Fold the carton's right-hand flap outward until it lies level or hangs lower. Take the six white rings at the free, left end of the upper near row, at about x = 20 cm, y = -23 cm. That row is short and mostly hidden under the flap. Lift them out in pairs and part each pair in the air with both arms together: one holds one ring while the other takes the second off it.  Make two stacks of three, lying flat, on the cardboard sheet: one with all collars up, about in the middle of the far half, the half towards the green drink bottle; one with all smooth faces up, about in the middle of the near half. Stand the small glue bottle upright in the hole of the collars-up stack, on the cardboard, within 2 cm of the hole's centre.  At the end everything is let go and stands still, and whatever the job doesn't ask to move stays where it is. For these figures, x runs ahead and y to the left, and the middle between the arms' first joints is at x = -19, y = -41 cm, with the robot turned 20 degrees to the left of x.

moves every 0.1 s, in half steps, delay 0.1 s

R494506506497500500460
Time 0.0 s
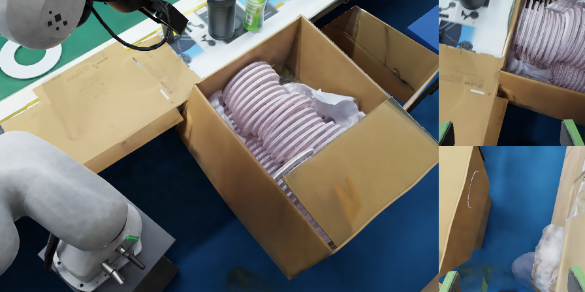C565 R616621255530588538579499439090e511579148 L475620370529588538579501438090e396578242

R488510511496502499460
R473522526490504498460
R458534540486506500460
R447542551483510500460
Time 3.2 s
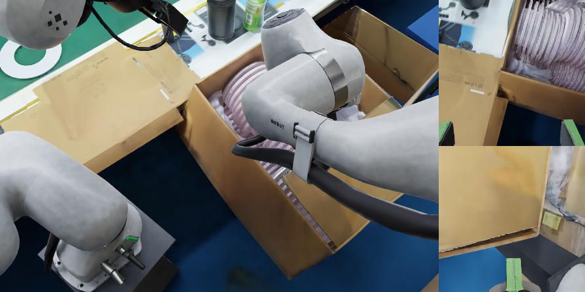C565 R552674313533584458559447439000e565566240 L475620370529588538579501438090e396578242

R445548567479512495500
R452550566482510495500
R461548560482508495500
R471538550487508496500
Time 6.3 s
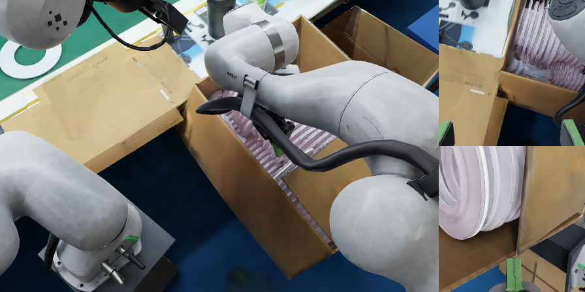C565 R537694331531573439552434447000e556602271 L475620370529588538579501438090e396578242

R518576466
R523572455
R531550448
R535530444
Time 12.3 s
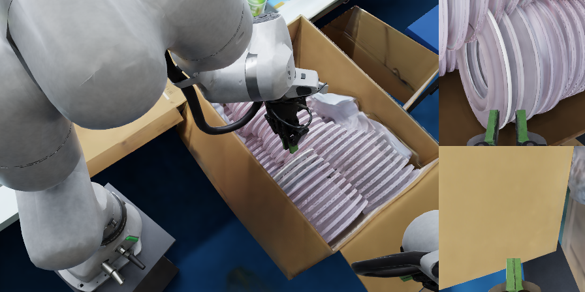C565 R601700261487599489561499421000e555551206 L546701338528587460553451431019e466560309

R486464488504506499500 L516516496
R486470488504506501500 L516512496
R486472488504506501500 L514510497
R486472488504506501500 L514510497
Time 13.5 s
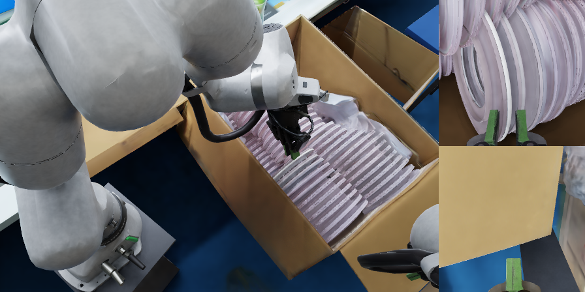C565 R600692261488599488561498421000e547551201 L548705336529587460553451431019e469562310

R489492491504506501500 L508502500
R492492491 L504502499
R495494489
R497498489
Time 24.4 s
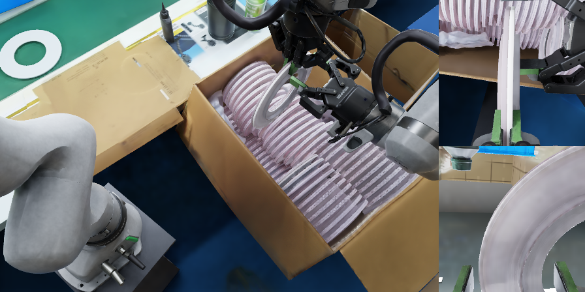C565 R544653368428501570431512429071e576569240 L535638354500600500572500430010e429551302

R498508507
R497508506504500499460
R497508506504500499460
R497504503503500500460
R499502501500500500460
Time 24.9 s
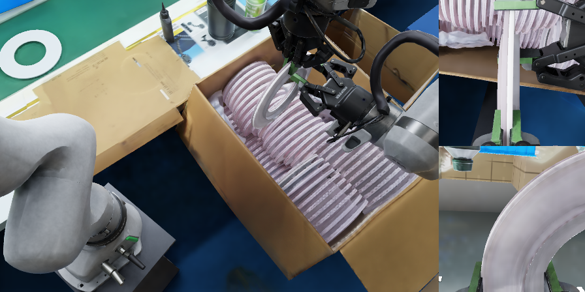C565 R544654369428500570431513429050e577569241 L535638354500600500572500430010e429551302

R499500499501500499460
R500498497501500499460
R500498497501500499460
hold
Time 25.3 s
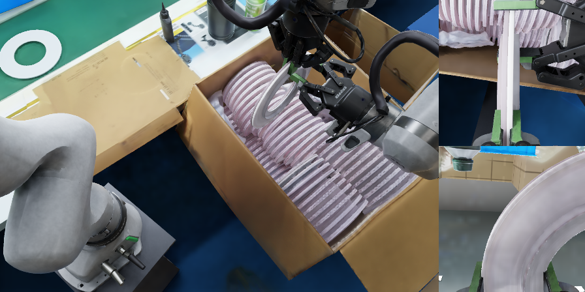C565 R544654369428500570431513429050e577570241 L535638355500600500572500430010e429551302

hold
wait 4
L500498497500500500524
L500498497500500500524
L500498497500500500524
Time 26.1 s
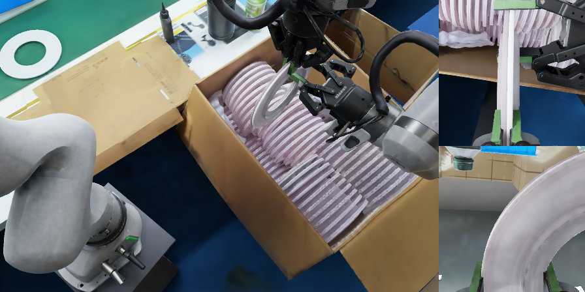C565 R544654369428500570431515429050e577570241 L535638355500600500572500430021e429551302

L497502497500500500512
L494506497
L494508497
L494508497
L494508497
L494508497
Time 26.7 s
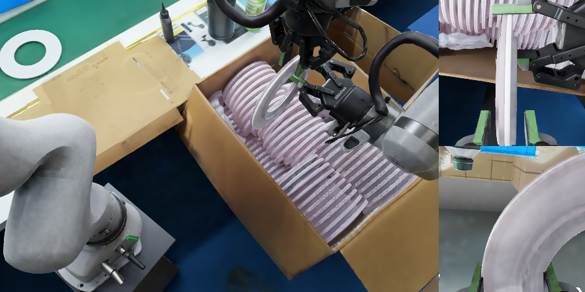C565 R544655369428500570431515429050e577570241 L535637355500600500572500430034e429551302

L496506499
L497502500
hold
hold
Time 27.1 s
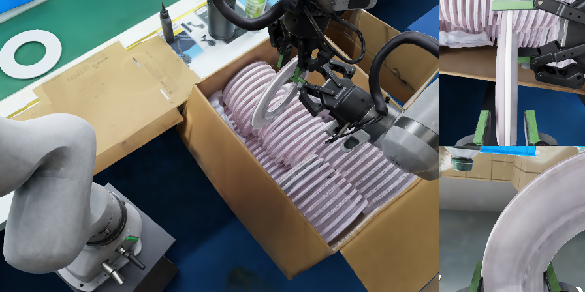C565 R544655369428500570431514429050e577570241 L535638354500600500572500430034e429551302

L499478501
L499460501
L497430503499498499500
L497406506497498497500
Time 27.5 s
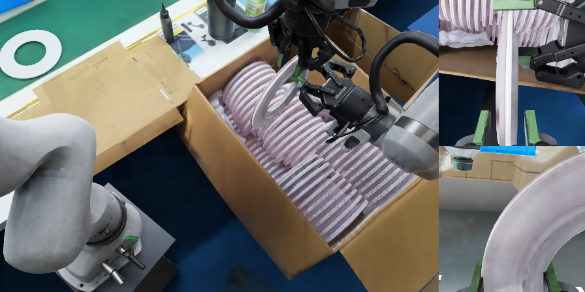C565 R544654369428500570431514429050e577570241 L535637354500600500572500430034e428551302

L499416504
L488440517485494493500
L480466528473488490500
R500498500503500497490 L469486546462484487500
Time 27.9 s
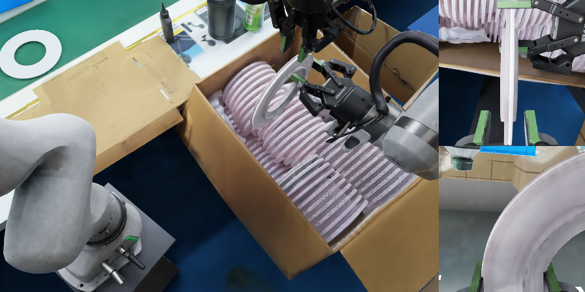C565 R544654369428500570431514429050e577569240 L534626355502600495574495432034e427551302

R499494499507500493490 L464496560459482484500
R497484497517500483490 L474504556458482485491
R496478496527500474490 L486510549458482485491
R493474493535500467490 L504518535459482487492
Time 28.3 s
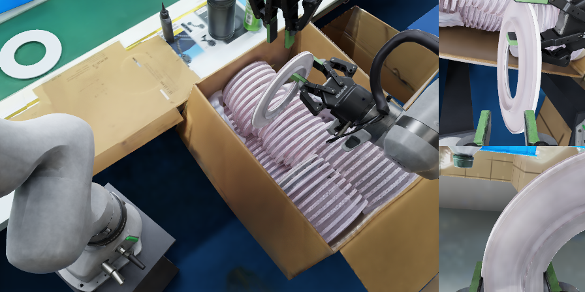C565 R544653369428500570431519430050e576569240 L528625361514595473578473444029e426552304

R490472490537500464490 L514526529461482488500
R489472488539500462490 L518530524459482489500
R487472487540502461490 L518532524459482489500
R486472488540502461490 L517534526459482489500
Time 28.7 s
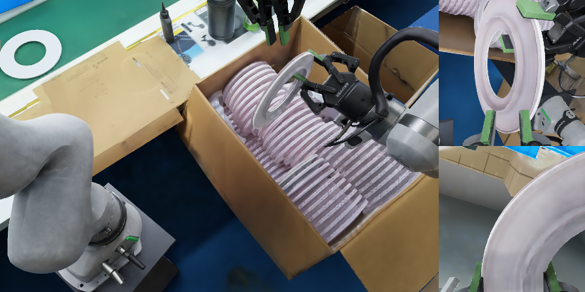C565 R543649368428500569437542435050e574566237 L528628362526584453580454461025e431552306

R486474488540502461490 L515534527461482488500
R485474487540502461490 L515534527461482488500
R485474487542504463490 L512534527461482488500
R485476484542504463490 L512536527461482488500
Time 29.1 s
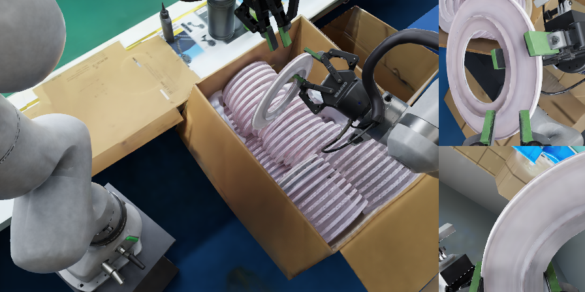C565 R540644365427500569450568446050e571563234 L530632363541566437577438485025e442553310

R483478483542504463490 L512538527459484489500
R482480481540502461490 L512538527459484489500
R482482481540502461490 L512540527459484489500
R481482483542502463490 L509542527459482487500
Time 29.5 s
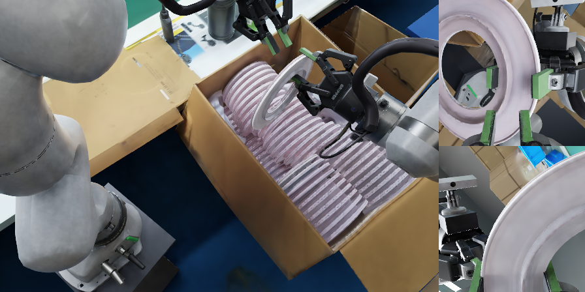C565 R538642363427500569462583460050e568561231 L532635364551548429573432506025e452556313

R479484481542504463490 L509542524459482487500
R479488481542504463490 L510544521459482487500
R479490481539504465490 L508542517459484487500
R486492486530502474490 L505536511469488491500
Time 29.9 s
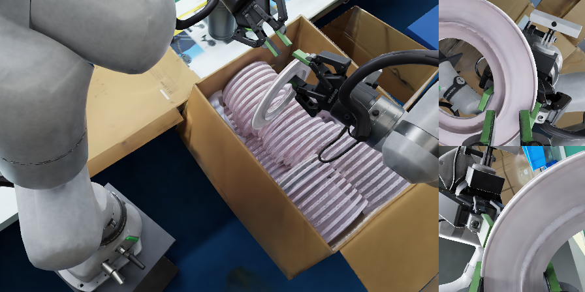C565 R535640359427500569479595477050e565559228 L533639367562528426565430528025e461561320

R489492488526502478490 L504532507473490492500
R489494491524504479490 L504526507475490491500
R489494491526504478490 L504524504472488491500
R489496494522504482490 L501522504476490493500
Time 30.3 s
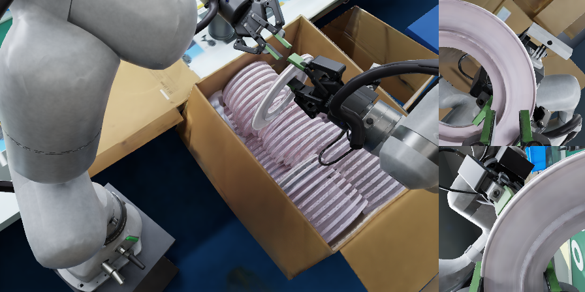C565 R533639357427500569490599489050e563557226 L534643369567514427559431542025e466566325

R490494496519502485490 L500524506477490494500
R492494497517502486490 L500524506477492494500
R494494500514502489490 L501520504483494497500
R497496503510504493490 L500518503487496498500
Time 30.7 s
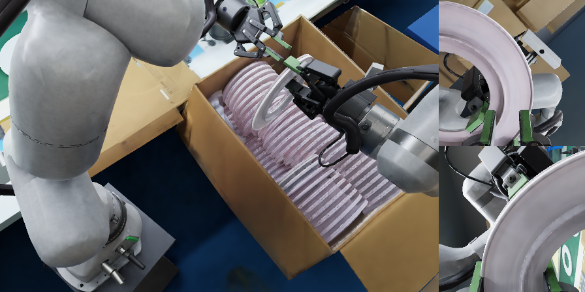C565 R531639355427500569497600496050e562557225 L535644369571503430554433551025e468569328

R499496504507504496490 L499514501493498501500
R499498504507504496490 L500508500
R499498504506502494490 L500506500
R499498504 L500506500
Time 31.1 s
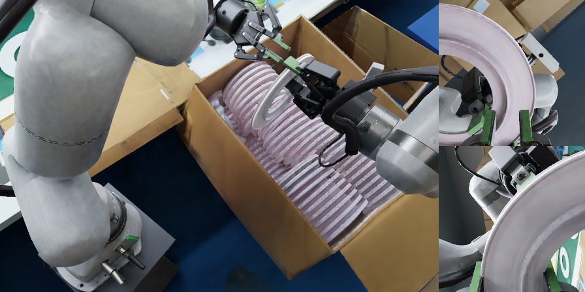C565 R531638355428500569499600499050e561556224 L535645369572501430553434553025e469570330

R499498504 L499506501
R501500504 L499506501
L499506501
R503502503
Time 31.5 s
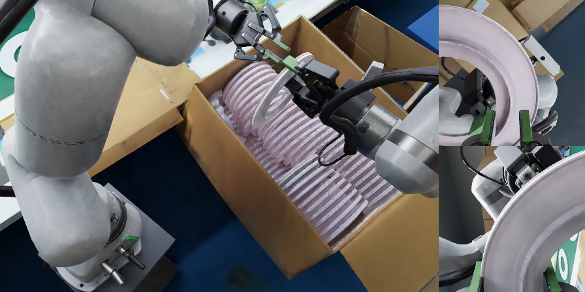C565 R531638355428500569500600500050e561556224 L535646369572501430553435554025e469570330

hold
hold
hold
hold
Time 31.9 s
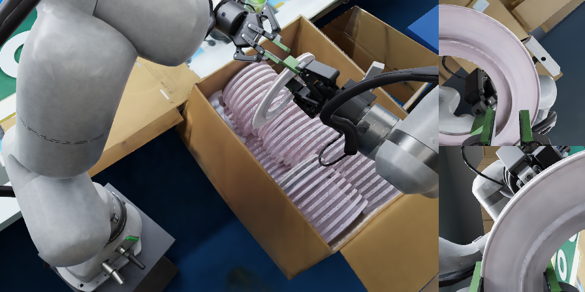C565 R531638356428500570500600500050e561556224 L535647369572500430553436555025e469570330

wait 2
L507498493
L516496485
L530496471
L543494458
L545496457
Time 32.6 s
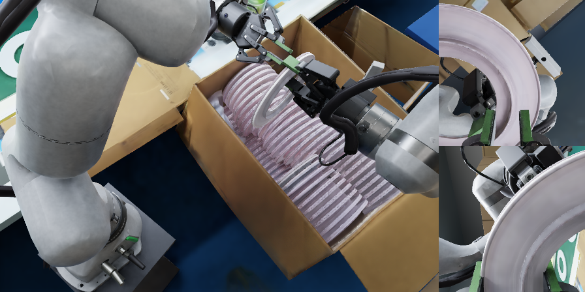C565 R531638356428500570500600500050e561556224 L537646368571499430553436555025e470570330

L540494458
L526492469
L515490478
L506492486
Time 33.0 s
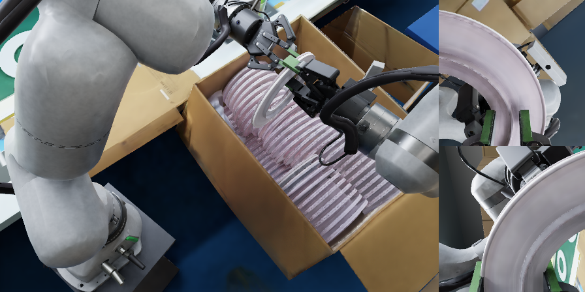C565 R531638356428500570501600500050e561556224 L542647363570499429554436554025e471570328

L503492489
L504494490
L504494490
L504494490503496503475
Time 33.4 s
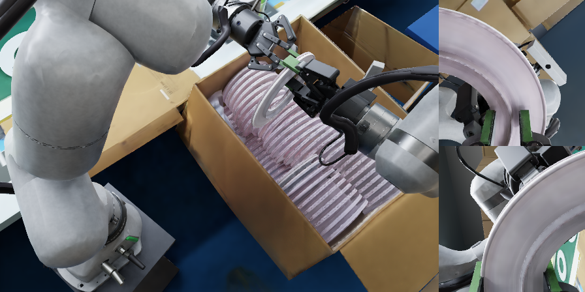C565 R531638356428500570501600500050e561556224 L542646363571499429554436555025e470569327

L506494492503496503475
L503494492501496501476
L502494490500498500493
L502494490500500500493
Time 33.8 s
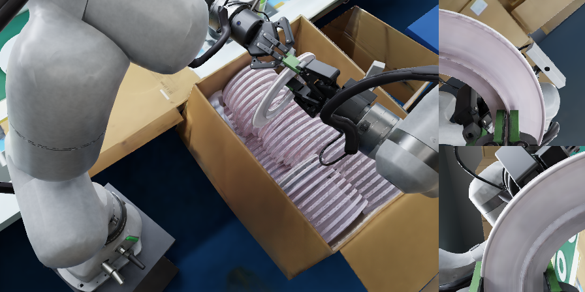C565 R531638356428500570500600500050e561556224 L543646363572501431553436555007e469568326

L502494490499502499493
L502494490
L502494490
L502494490
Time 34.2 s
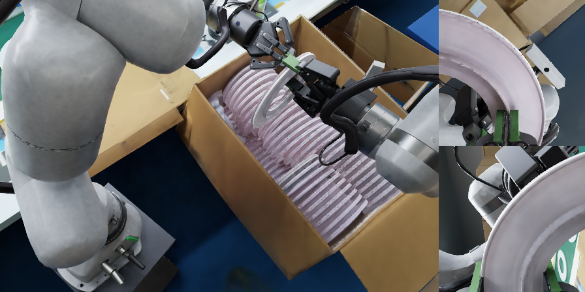C565 R531638356428500570500600500050e561556224 L543646363573501432553436556007e468567326

L502494490
L499494493
L496494496
R497502500499500501514 L496494496
R497502500499500501510 L496494496
R497502500499500501510 L496494496
L496494499
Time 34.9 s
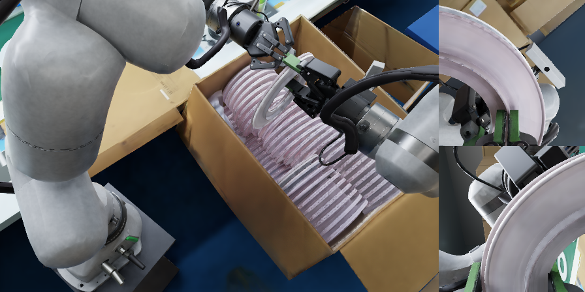C565 R531638356428500570500600500058e561556224 L543646362573500431553436556007e468567326

L493500507
L493504510
L493504510
L493504510
L493504510
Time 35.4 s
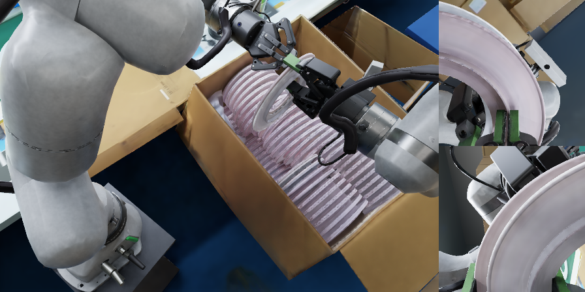C565 R530638356428500569500600500060e561556224 L543645361572500431553436555007e468567325

L494504508
R503502500 L496504504
R504502499 L499504501
R504504499 L491504508
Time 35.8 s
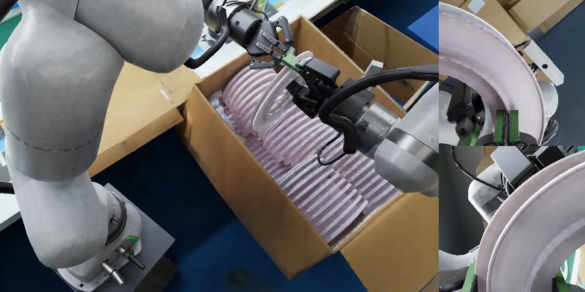C565 R530638356428500569500600500060e561556224 L542645362573499431553436556007e468567326

R504504499 L483504517
R504502499 L476504524
R504502499 L471504531
L480504522
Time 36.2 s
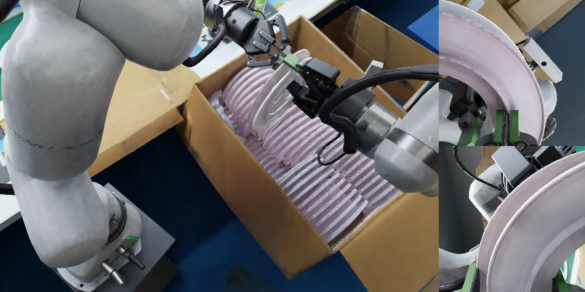C565 R530638356428500570500600499060e561556224 L540645364573499431552436557007e468568327

L488504514
L497510506
R497496500 L501512499506504503493
R497496500503498500460 L503514497504504504493
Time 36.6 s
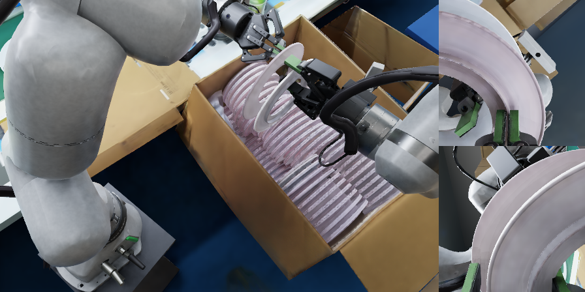C565 R531639356429501570500600499060e561556224 L538644367573498431552436557007e467568328

R497494500503498500460 L504512499
R497494500503498500460 L504510499
R497496500503498500460 L504508499
R497496500503500500460 L503506497
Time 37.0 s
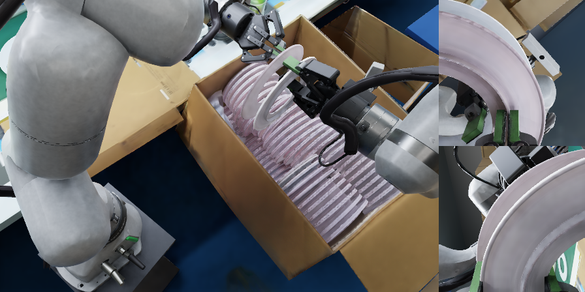C565 R531638356428500570500600499050e561556224 L538645366572500430554436555007e468569329

R497498500503500500460
hold
hold
hold
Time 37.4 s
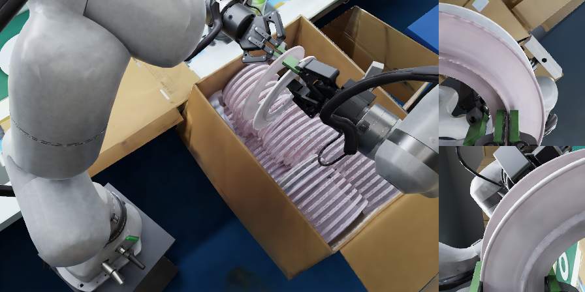C565 R531638356428500570499600500050e561556224 L538646366571500430554436555007e468569329

hold
L491500506
L481500512504500501493
L460506525514502506493
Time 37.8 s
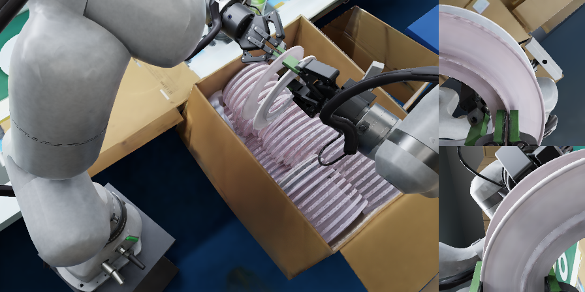C565 R531638356428500570500600500050e561556224 L537646367571501430554436555007e468569329

L441510534524504513493
L427512543532506519493
L421508542536508523493
L422502540539508523493
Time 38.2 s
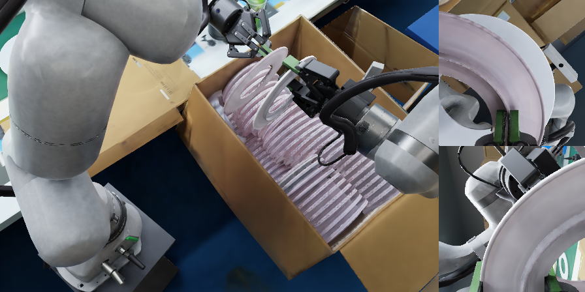C565 R531638356428499570499600500050e561557225 L529650371568516429562435545007e466568329

L423500535539508523493
L426500533539508523493
L427502528539510523493
L427504528541510522493
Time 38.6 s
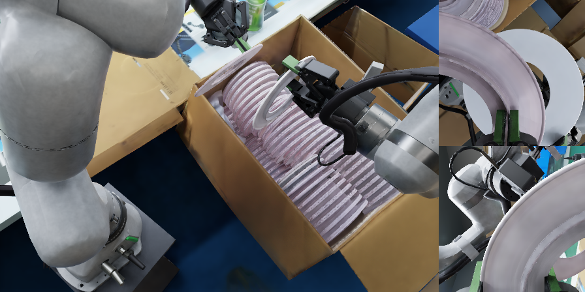C565 R531638356428499570499600500050e561557225 L514654379559544432575438525007e461564325

L427504528541510522493
L429506527541508522493
L430506526539508520493
L432520519535506519493
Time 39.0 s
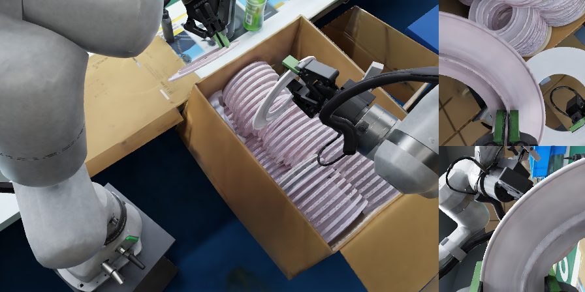C565 R531638356428499570499600500049e561557225 L502657386548564440584446509007e456560321

L436532512532506516493
L443540505527506513493
L446548502525506512493
L448554500525506512493
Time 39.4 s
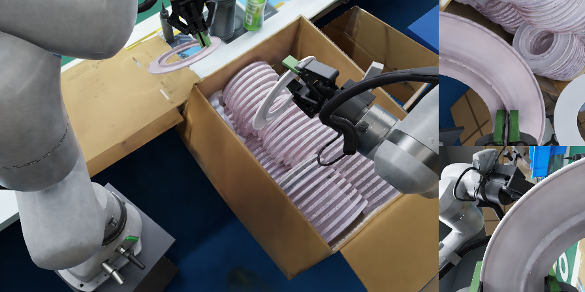C565 R531638356428499570499600500049e561557225 L490664392535581453591458495007e451557318

L450554501524506510493
L450552501524506510493
L450552501525506509493
L449552502525506509493
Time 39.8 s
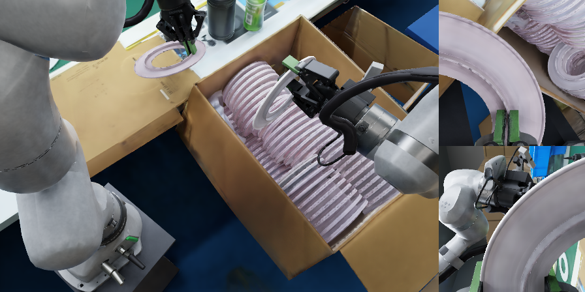C565 R531638356428499570499600500049e561557225 L481673395525589462594468487007e449556316

L450552501525504509493
L450552501524504507493
L452554502525506509493
L452554502524506510493
